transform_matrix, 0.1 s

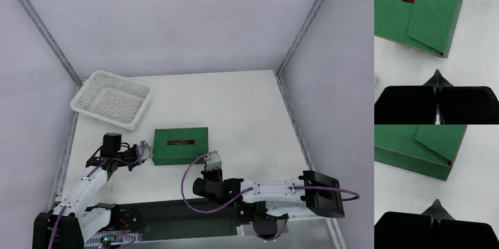R 168 -92 64, 82 14 -56, 18 -98 1, 0. L 233 172 82, 28 -73 -63, -96 -24 -15, 0. Camera -85 13 959, 48 -3 -88, -6 -100 0
right matrix: 0.551 0.177 0.816 0.168 0.107 -0.984 0.141 -0.092 0.828 0.010 -0.561 0.064; gripper: 0.000
left matrix: 0.037 -0.959 0.282 0.233 -0.643 -0.238 -0.727 0.172 0.765 -0.154 -0.626 0.082; gripper: 0.000

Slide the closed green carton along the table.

right matrix: 0.561 0.210 0.801 0.199 0.126 -0.978 0.168 -0.077 0.818 0.007 -0.575 0.063
left matrix: 0.099 -0.946 0.309 0.240 -0.653 -0.296 -0.698 0.188 0.751 -0.133 -0.646 0.134
